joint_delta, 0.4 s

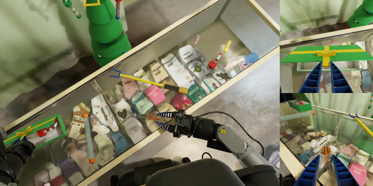R joints 18 -40 16 -119 86 -36 12, 276 -79 13, 47 80 -37, 86 -51 0, 30. L joints 57 79 51 -135 -115 -54 -129, 315 456 140, 56 11 -82, 19 -98 -1, 18. Camera 186 31 910, 25 -6 -97, -25 -97 0

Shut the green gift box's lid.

R500500500500500500500501 L517392430436354566482497
